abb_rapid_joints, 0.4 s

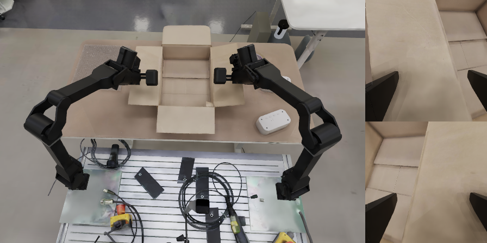R joints 27 106 84 -29 -4 20, 436 -175 156, 54 35 -77, 22 -94 -27, 86. L joints -28 104 79 -25 1 -24, 426 175 141, 55 -32 -77, -17 -95 27, 86. Camera -152 -21 904, 44 3 -90, 5 -100 -1
T_ROB_R: MoveAbsJ [26.6,105.9,84.3,-28.8,-4.5,20.2], vmax, fine, tool0;
T_ROB_R: g_MoveTo 86.0;
T_ROB_L: MoveAbsJ [-28.3,104.4,78.7,-24.5,1.3,-23.7], vmax, fine, tool0;
T_ROB_L: g_MoveTo 86.0;

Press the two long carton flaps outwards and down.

T_ROB_R: MoveAbsJ [26.1,106.5,79.5,-23.5,-4.7,19.6], vmax, fine, tool0;
T_ROB_L: MoveAbsJ [-28.2,105.6,75.3,-20.0,1.3,-23.5], vmax, fine, tool0;
